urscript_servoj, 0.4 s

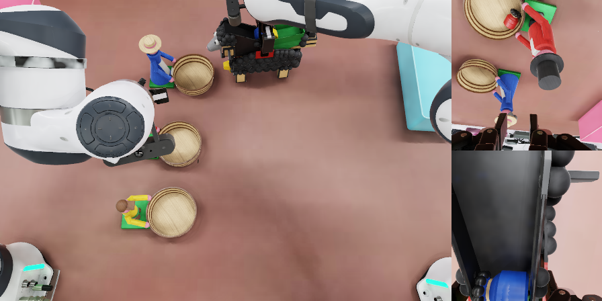R joints 28 54 16 -59 -13 110 -55, 609 -65 135, -2 -2 -100, 99 15 -3, 73. L joints -61 -16 2 -145 48 126 76, 348 212 282, 57 21 -80, -28 96 6, 24. Camera -4 -1 896, 36 3 -93, 3 -100 -2
servoj([0.4833, 0.9436, 0.2811, -1.0325, -0.2294, 1.9121, -0.9617]) # right
rq_move(43) # right
servoj([-1.0676, -0.2865, 0.0384, -2.5243, 0.8370, 2.1964, 1.3345]) # left
rq_move(184) # left

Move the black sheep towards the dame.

servoj([0.4786, 0.9351, 0.2892, -1.0354, -0.2295, 1.9353, -0.9890]) # right
rq_move(162) # right
rq_move(186) # left
